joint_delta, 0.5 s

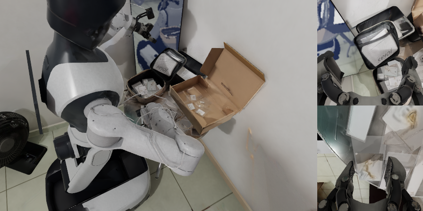R joints -9 -49 -27 -121 -34 3 60, 222 -91 14, 1 16 -99, 100 0 1, 64. L joints 81 -51 -111 -125 36 -3 -75, 456 348 320, 79 -21 -58, -26 -97 1, 120. Camera 13 -621 1032, 26 54 -80, 90 -44 0

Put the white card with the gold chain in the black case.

R497497498507498498495498
